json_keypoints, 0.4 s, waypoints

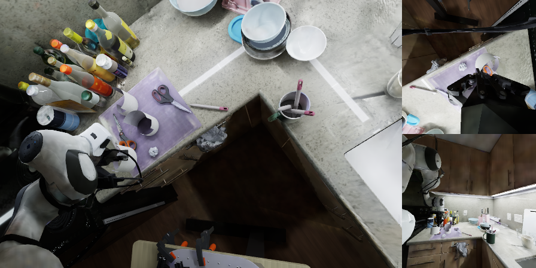R 472 271 131, -2 -1 -100, -13 99 -1, 4. Camera 450 -201 852, 14 26 -96, 3 -97 -26
{"arm": {"points": [474.9, 272.8, 251.3, 473.7, 259.6, 131.4, 470.6, 283.0, 131.2]}}

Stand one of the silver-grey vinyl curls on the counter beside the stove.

{"arm": {"points": [430.9, 358.5, 253.2, 432.6, 348.4, 133.2, 428.2, 368.1, 133.1]}}
